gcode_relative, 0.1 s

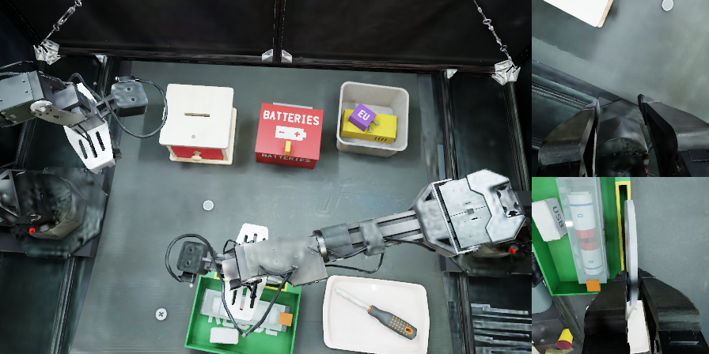R -128 31 150, -1 1 -100, 99 -15 -1, 7. L 90 300 219, 5 -12 -99, -88 -47 1, 37. Camera -182 12 923, 30 0 -95, 4 -100 1

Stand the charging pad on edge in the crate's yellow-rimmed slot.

T1 G91 G1 X0.0 Y0.5 Z-2.3 A0.1 B0.0 C-0.1 S0.0
T2 G91 G1 X0.0 Y0.0 Z0.0 A0.0 B0.0 C0.0 S36.2
